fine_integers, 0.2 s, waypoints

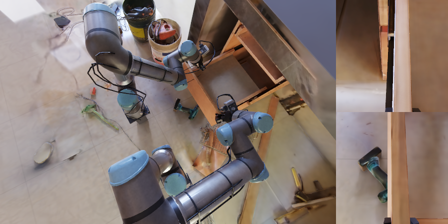R 414 -89 524, 5 37 -93, 100 -5 4, 18. L 558 265 443, 50 -3 -86, -2 -100 3, 19. Camera 44 -105 1309, 15 22 -96, 85 -52 1
41428,-8865,52446,-20716,-19903,-4372,1782,55837,26491,44295,30017,-198,8131,1894

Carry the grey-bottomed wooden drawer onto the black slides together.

42613,-8932,52570,-20754,-19932,-4408,37,56923,26421,44494,29978,-199,8194,0
